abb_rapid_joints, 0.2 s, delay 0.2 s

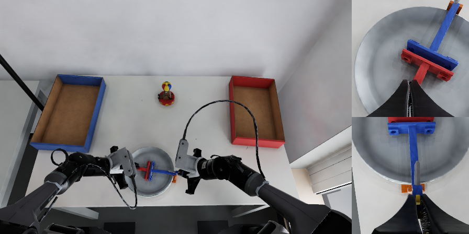R joints 37 84 -42 36 34 -66, 199 -47 87, 11 49 -87, 98 -21 0, 9. L joints -12 77 -28 -70 42 113, 222 123 72, 23 -62 -75, -93 -35 1, 5. Camera -3 1 850, 48 -3 -87, 1 -100 3
T_ROB_R: MoveAbsJ [37.4,83.9,-42.3,35.9,33.9,-65.9], vmax, fine, tool0;
T_ROB_R: g_MoveTo 9.1;
T_ROB_L: MoveAbsJ [-12.3,77.2,-28.4,-70.0,42.2,112.8], vmax, fine, tool0;
T_ROB_L: g_MoveTo 5.1;

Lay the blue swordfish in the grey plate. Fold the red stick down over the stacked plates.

T_ROB_R: MoveAbsJ [40.9,84.9,-44.1,34.2,31.2,-62.4], vmax, fine, tool0;
T_ROB_R: g_MoveTo 0.0;
T_ROB_L: MoveAbsJ [-12.9,77.4,-28.0,-68.4,39.9,112.6], vmax, fine, tool0;
T_ROB_L: g_MoveTo 5.2;
